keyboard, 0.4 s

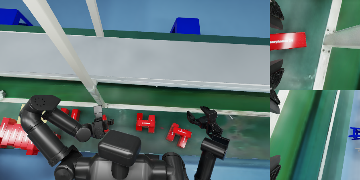R 409 1118 290, -27 56 78, 95 0 33, 82. L -196 1178 206, -4 94 33, 99 -1 16, 63. Camera 1277, 1 94 35, 100 -1 0

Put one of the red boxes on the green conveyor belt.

L> a2 f37 w3 i7 j1
